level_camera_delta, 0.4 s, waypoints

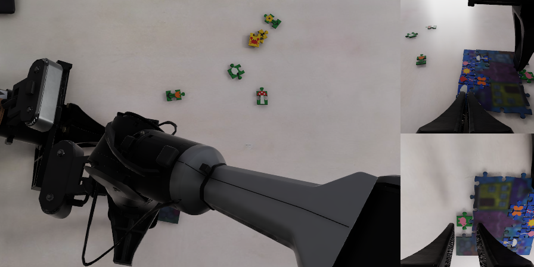R -29 804 173, 1 100 1, 17 -1 99, 23. L -73 820 259, 89 44 -9, -9 -2 -100, 1. Camera 831, 5 95 31, 100 -6 0

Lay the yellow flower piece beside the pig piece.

R530478547500511500499 L500500500500500500499
